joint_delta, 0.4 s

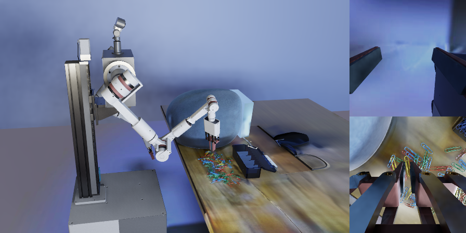R joints 129 -92 -77 -94 6 127 -39, 543 -279 52, 13 23 -96, 57 -81 -12, 8. L joints -51 -81 103 -105 8 48 -20, 284 432 -336, 30 0 -95, 1 -100 0, 78. Torso joints 476. Base. Camera 23 -1959 873, 17 92 -34, 98 -18 0

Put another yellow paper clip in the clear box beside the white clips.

R473505503480539494453499 B500500500
